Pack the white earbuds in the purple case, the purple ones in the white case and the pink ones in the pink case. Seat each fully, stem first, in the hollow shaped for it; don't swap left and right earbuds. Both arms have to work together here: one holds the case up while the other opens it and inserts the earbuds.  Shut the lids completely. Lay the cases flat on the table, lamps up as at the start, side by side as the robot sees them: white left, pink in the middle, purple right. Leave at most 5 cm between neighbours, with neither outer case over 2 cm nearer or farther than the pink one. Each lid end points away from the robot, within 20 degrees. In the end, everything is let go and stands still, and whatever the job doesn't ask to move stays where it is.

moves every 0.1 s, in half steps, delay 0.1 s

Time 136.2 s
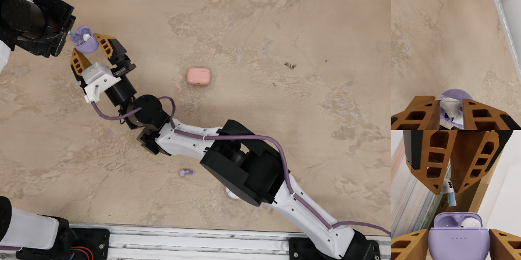C572 R446648347446455571584462539049 L438641346501587550547456577015

L500504500
L500506500
L500504500
L500504500
L500504500
L500504500
L500504500
L500504500
L500504500
L500504500
L500504500
L500504500
L504508498
L508512496500500498500
L506512496
L508514496
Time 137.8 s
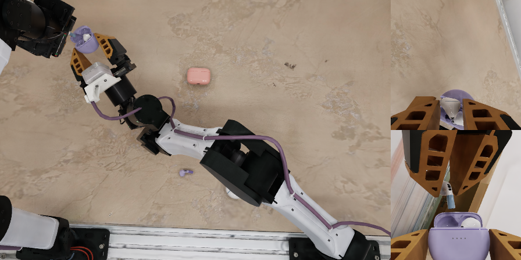C572 R446648347446455571584462539049 L438643346501588548547457577015

L512506499
L514504499506500500500
L514504499508502500500
L508496500508500500500
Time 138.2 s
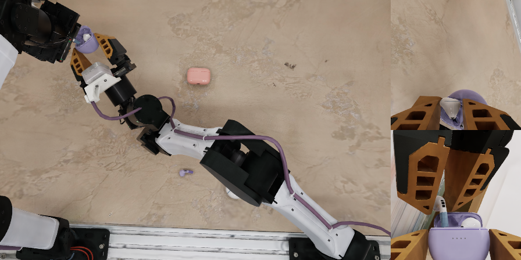C572 R446648347446455571584462539049 L439647345501589545547459578015

L502488502510500499500
R500496498 L502484502510498499500
R500496498 L502482502510498499500
R500496498 L502482502510498499500
R500496498 L500484502510500499500
